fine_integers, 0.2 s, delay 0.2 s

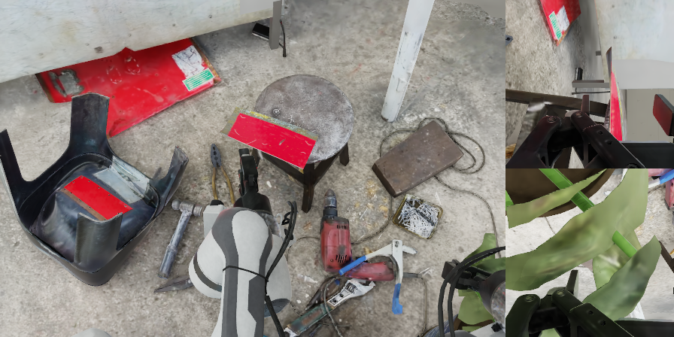R 347 -366 408, 50 0 -87, 2 100 1, 87. L 512 94 291, 89 36 -28, 29 1 96, 64. Camera 82 -26 1226, 41 9 -91, 22 -97 0
34675,-36586,40786,288,26228,55,8715,51214,9429,29095,12620,16940,13594,6374

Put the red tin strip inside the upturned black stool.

34675,-36586,40786,288,26228,55,8715,52527,8056,28877,12840,16033,14313,6362
